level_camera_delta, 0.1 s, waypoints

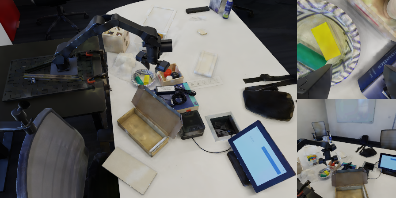R 29 909 920, 4 100 8, 85 0 -52, 47. Camera 1045, 1 79 62, 100 -1 0

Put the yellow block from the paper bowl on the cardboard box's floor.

R468508532490456503501
